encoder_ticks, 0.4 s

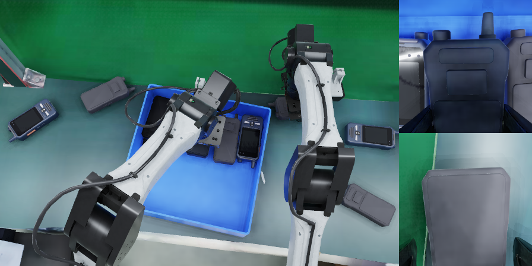R joints 0 148 136 -77 12 80, 499 -250 23, 1 -20 -98, -99 -15 2, 79. L joints -30 122 98 -55 -4 -20, 402 -8 56, 21 -3 -98, -17 -99 0, 54. Camera 99 -20 949, 32 2 -95, 5 -100 0
2042,3726,3592,1172,2180,2961,79,1707,3438,3165,1428,1998,1820,54

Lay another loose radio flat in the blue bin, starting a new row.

2040,3742,3620,1153,2185,2947,80,1706,3446,3165,1430,1999,1826,38
